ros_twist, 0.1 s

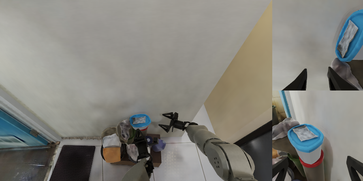R 602 -124 613, 38 91 -15, 91 -40 -8, 89. L 491 46 674, 98 17 -11, -6 -27 -96, 32. Base. Camera 157 59 1505, 63 0 -78, 0 -100 -1

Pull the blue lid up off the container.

right_twist: {linear: {x: -0.010, y: 0.038, z: -0.040}, angular: {x: 0.02, y: -0.10, z: 0.25}}
right_gripper: {position: 0.089}
left_twist: {linear: {x: -0.037, y: -0.037, z: -0.113}, angular: {x: 0.33, y: 0.02, z: -0.07}}
left_gripper: {position: 0.031}
cmd_vel: {linear: {x: 0.000, y: 0.000}, angular: {z: 0.00}}
